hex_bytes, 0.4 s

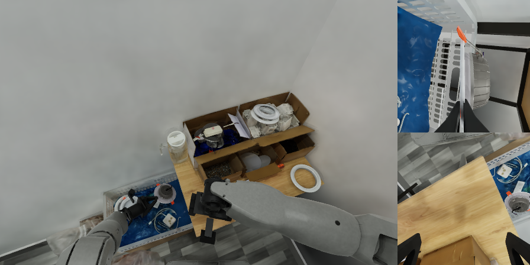R 41 711 156, -1 100 0, -99 -1 16, 89. L -217 1027 286, 71 38 59, 30 -92 24, 4. Base. Camera 841, 0 83 56, 100 0 0

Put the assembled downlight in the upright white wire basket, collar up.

7F27F580E80C80380300081065F91C845802804FFF800800800
